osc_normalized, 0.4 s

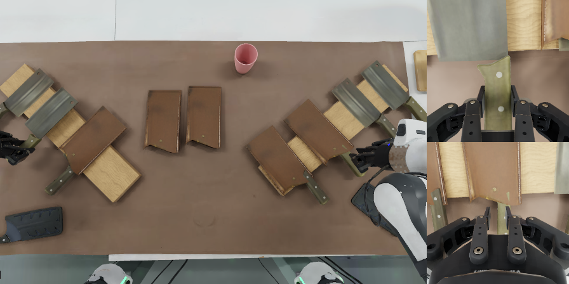R 481 -454 134, 11 7 -99, 58 -81 1, 27. L 519 630 71, 9 -11 -99, -72 -69 1, 35. Camera 436 -8 860, 12 0 -99, -1 -100 0

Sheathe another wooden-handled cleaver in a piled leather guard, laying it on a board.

[0.003, 0.001, 0.000, 0.000, 0.000, 0.000, 0.40, -0.001, -0.001, -0.002, 0.000, 0.000, 0.000, 0.99]
